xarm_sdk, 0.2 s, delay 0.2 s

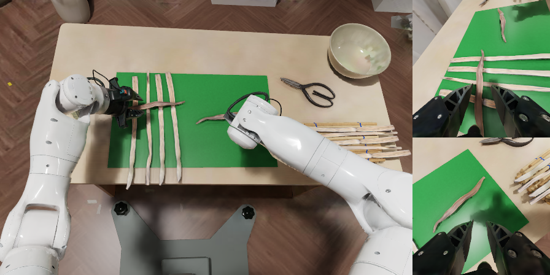R 490 -164 78, 32 -15 -94, -53 -85 -4, 26. L 563 169 62, 34 -52 -79, -93 -29 -21, 35. Camera 150 11 890, 36 -7 -93, 3 -100 8
right.set_servo_cartesian([490.0, -164.4, 77.9, -177.3, -20.3, -32.7])
right.set_gripper_position(256)
left.set_servo_cartesian([562.6, 169.1, 61.7, -165.0, -35.5, -81.8])
left.set_gripper_position(350)

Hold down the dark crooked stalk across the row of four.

right.set_servo_cartesian([471.9, -54.8, 75.2, -178.7, -23.8, -7.1])
right.set_gripper_position(310)
left.set_servo_cartesian([564.9, 187.1, 51.8, -165.2, -35.1, -81.5])
left.set_gripper_position(362)
